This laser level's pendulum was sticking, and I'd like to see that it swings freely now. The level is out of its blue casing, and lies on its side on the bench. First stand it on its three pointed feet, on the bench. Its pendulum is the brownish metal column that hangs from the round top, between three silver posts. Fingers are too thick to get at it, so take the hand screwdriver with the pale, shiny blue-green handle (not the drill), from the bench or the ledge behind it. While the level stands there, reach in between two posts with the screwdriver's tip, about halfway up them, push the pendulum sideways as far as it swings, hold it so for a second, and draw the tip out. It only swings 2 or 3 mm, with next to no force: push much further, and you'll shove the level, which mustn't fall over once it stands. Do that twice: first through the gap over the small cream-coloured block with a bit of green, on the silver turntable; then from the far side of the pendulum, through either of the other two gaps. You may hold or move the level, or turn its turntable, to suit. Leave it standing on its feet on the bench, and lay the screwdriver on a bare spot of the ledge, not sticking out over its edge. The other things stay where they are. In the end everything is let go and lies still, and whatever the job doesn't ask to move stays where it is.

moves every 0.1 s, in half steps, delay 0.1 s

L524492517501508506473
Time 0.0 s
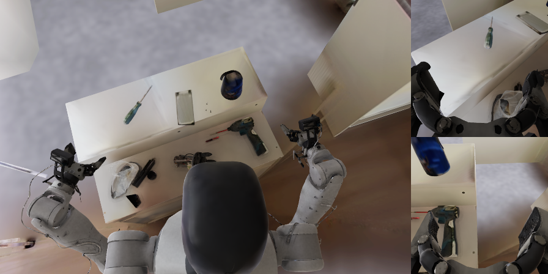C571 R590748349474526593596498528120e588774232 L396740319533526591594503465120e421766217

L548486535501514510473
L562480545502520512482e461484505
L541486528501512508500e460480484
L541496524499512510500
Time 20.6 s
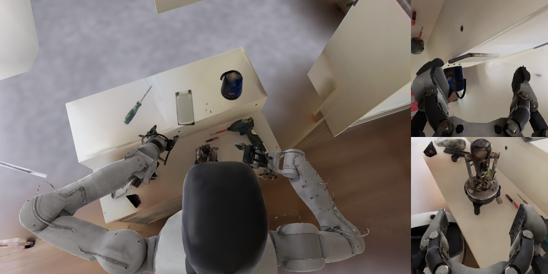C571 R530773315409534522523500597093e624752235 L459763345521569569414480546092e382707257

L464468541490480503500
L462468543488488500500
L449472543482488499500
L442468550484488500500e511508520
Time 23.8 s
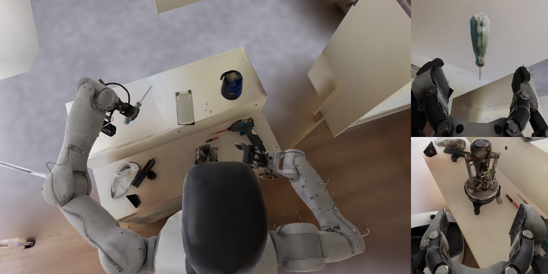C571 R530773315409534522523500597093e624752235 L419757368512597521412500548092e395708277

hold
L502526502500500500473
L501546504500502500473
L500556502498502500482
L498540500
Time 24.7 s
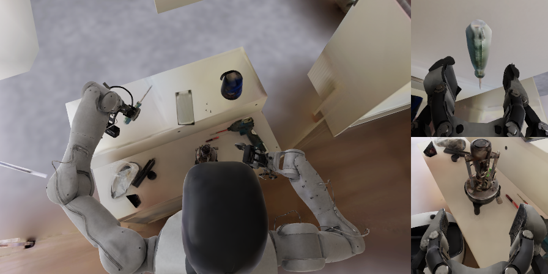C571 R530773315409534522523500597093e624752235 L420767370513597522413501549067e396712278

L500520498
L498518498e504516501
L498520500e504518501
L502518500
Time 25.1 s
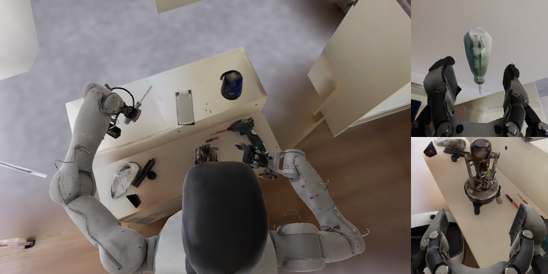C571 R530773315409534522523500597093e624752235 L420770370513597521413501549067e397713278

L502516502
L500514502
L500510500
L498506498
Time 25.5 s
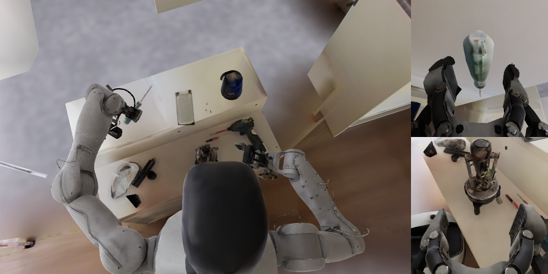C571 R530773315409534522523500597093e624752235 L420772370513597521413501549067e397715278

L498506498
L498506498
hold
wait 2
L500502500500500500460
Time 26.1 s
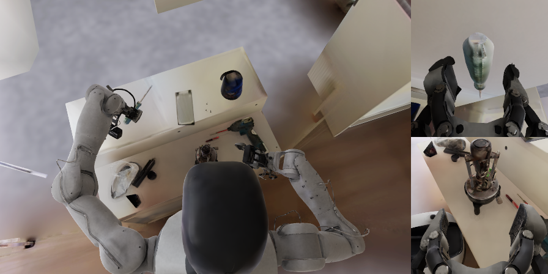C571 R530773315409534522523500597093e624752235 L420773370513597521413501549067e398715278

L500500500500500500460
L498500500500500502460
L498500500500500502465
L500500498500500500471
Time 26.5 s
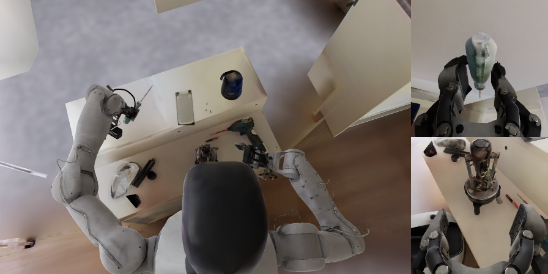C571 R530773315409534522523500597093e624752235 L420773370513597521413501549031e397715278

L500500498500500500471
L500500500500500500471
L504472501508512501490
L508444503516522504490
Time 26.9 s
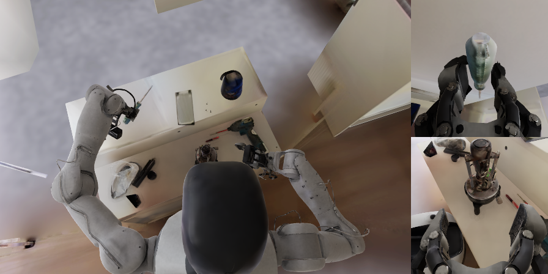C571 R530773315409534522523500597093e624752235 L420772370513597522414500552031e396714277

L509454505522528505490
L515476508523532505490
L514496502520532505490
L516500502520532505490
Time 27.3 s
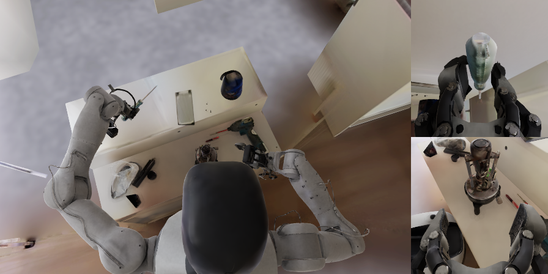C571 R530773315409534522523500597093e624752235 L422766371514594532426489566031e393713273

L518500501522532505490
L520500499522534505490
L523500497519534507490
L523500497519532507490
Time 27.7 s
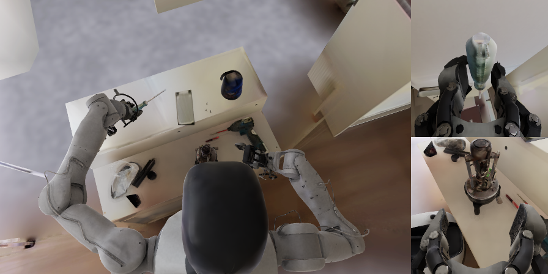C571 R530773315409534522523500597093e624752235 L427765372519588543447473580031e389714268

L527500498520532505490
L525502497520532505490
L527498498520532505490
L529496496520532505490
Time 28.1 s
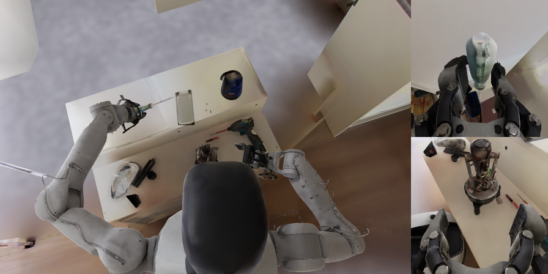C571 R530773315409534522523500597093e624752235 L432766371525583549466460585031e387715265

L533494499522532505490
L533492499522532505490
L535492497520532505490
L535490499520532505490
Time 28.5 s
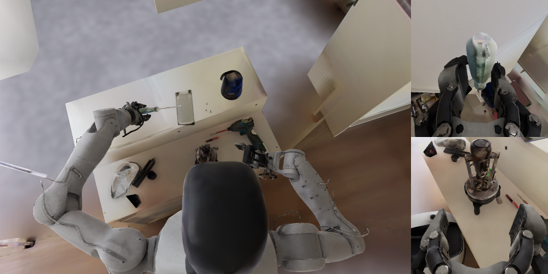C571 R530773315409534522523500597093e624752235 L439765371535576554491445583031e386716262

L539492497520532505490
L539496495519532507490
L541494496519532507490
L541492498519532507490
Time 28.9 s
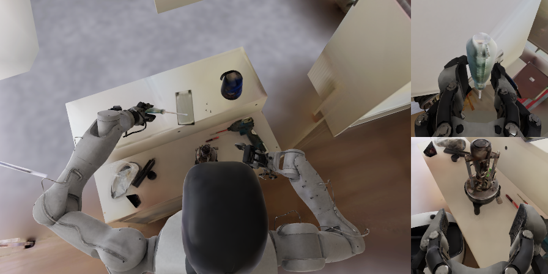C571 R530773315409534522523500597093e624752235 L447764370544570556513434574031e386716261

L544488500522532505490
L549488499520532505490e504488513
L547488498519532507490e506490515
L546486502521534507490
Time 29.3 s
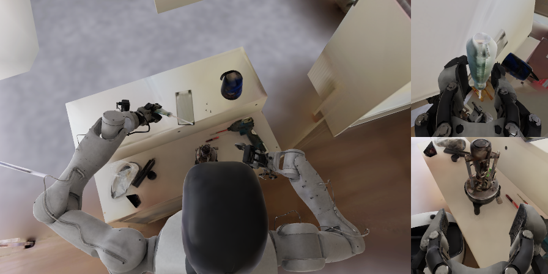C571 R530773315409534522523500597093e624752235 L456762369554565554532425558031e386715263

L548486503520532505490
L548486503519532507490
L550482503519532507490
L552480505519532507490
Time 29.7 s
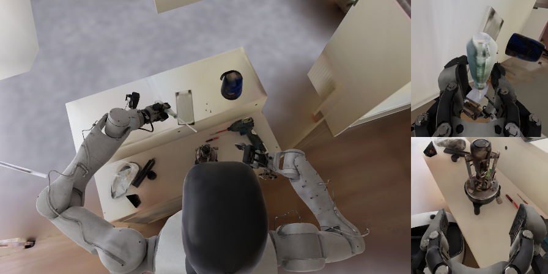C571 R530773315409534522523500597093e624752235 L466760369563560549547420537031e389714268

L551480507521532507490
L551480509522534505490
L549478511519534507490
L546476517519532507490
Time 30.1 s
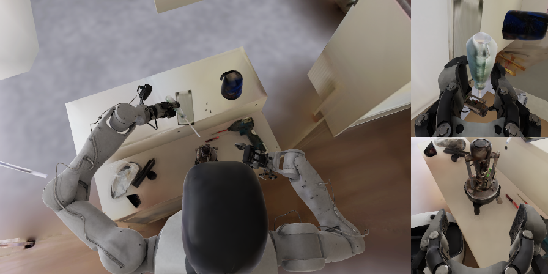C571 R530773315409534522523500597093e624752235 L476757369571557541558419513031e393714273

L529480512512518504490e521504523
L522484513510514503490
L524478516512518502490
L528474518512520502490
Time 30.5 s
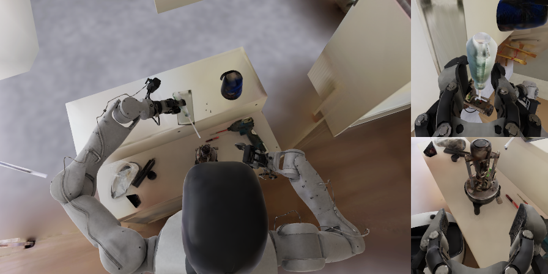C571 R530773315409534522523500597093e624752235 L482754371575556535561421497031e398714278

L514482512508512503490
L514492504506510503490
L516496498506510501490
L517496496506510501490
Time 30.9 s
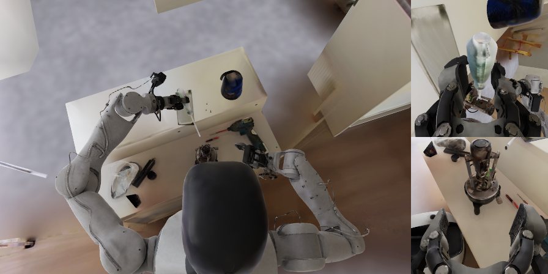C571 R530773315409534522523500597093e624752235 L485752372577556531561422488031e401713282

L515496496506510503490
L513496496506508503490
L515496496506508501490
L515496496504510501490
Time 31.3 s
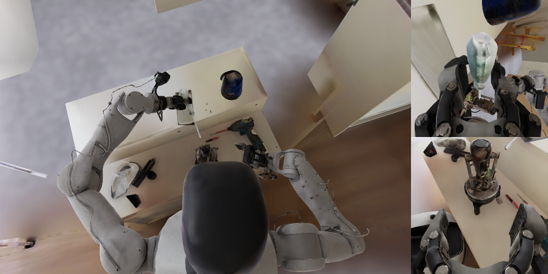C571 R530773315409534522523500597093e624752235 L487752371578556529562424481031e402713283

L510496497502506500490
L504496501
hold
hold
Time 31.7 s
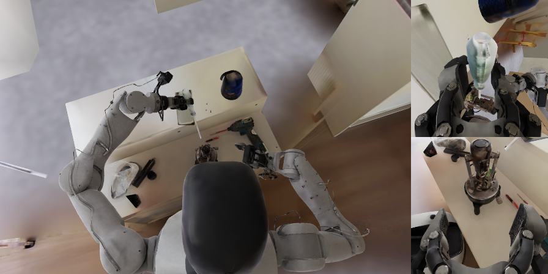C571 R530773315409534522523500597093e624752235 L489752371579556527561424479031e402713283

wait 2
L504506484
L511516467
L510516471
L510516473
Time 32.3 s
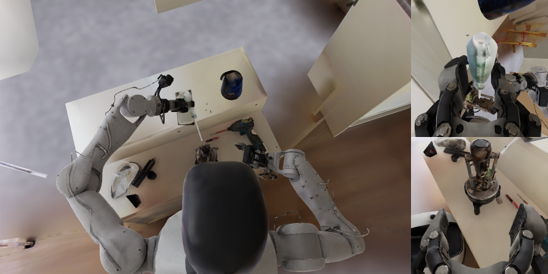C571 R530773315409534522523500597093e624752235 L490754367579556527561424479031e401713281

L508512475
L508516473
L506510483
L504510484
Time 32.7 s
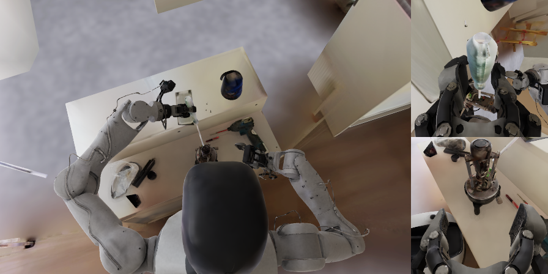C571 R530773315409534522523500597093e624752235 L491756363579556527561424479031e399714279

L504508486
L504510486
L503508490
L503508490
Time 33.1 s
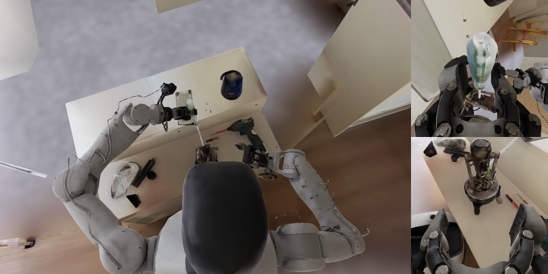C571 R530773315409534522523500597093e624752235 L492757361579555527561424479031e398715278

L503508490
L503506490
L501506490
L501504494
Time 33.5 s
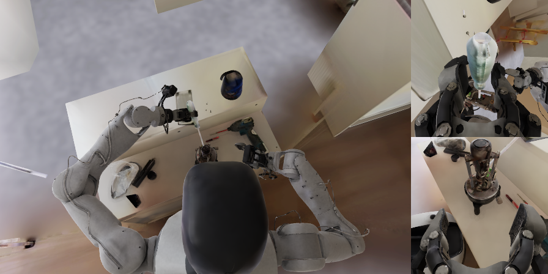C571 R530773315409534522523500597093e624752235 L493758359579555527561424479031e397715278

L501504496
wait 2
L501502496
L503502496
L503502496
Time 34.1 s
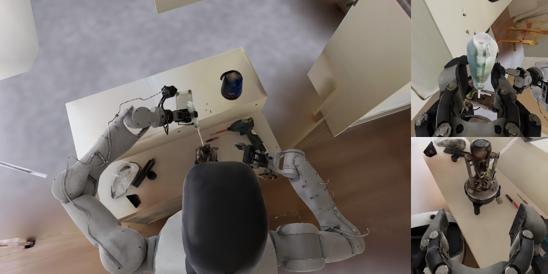C571 R530773315409534522523500597093e624752235 L493758359578556528561424479030e397715277

hold
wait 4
L500500498
L501500496
hold
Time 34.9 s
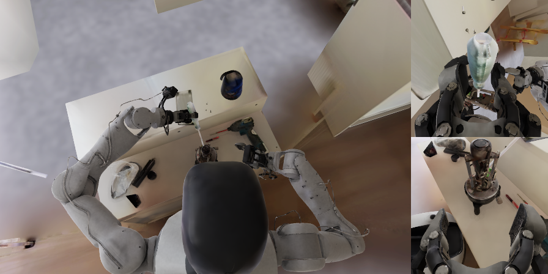C571 R530773315409534522523500597093e624752235 L493758358579556527561424479030e397715277

hold
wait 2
L500500498
L503500496
L503500496
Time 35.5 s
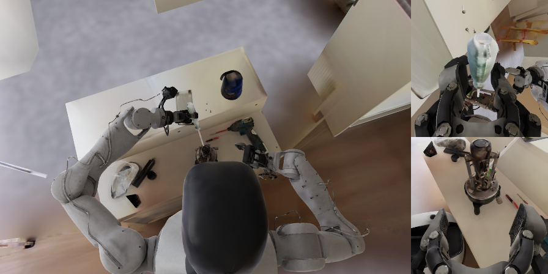C571 R530773315409534522523500597093e624752235 L493758358578556527561424479030e397715277

hold
hold
hold
hold
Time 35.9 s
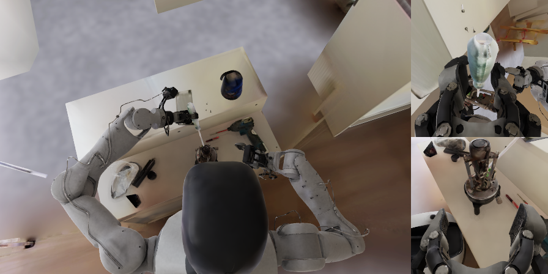C571 R530773315409534522523500597093e624752235 L493758357579556527561424479030e396715277

hold
hold
hold
hold
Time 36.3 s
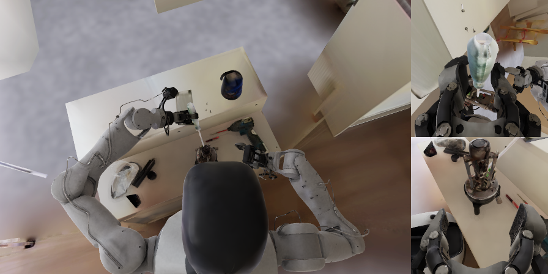C571 R530773315409534522523500597093e624752235 L493758357579556527561424479030e396715277

hold
hold
hold
hold
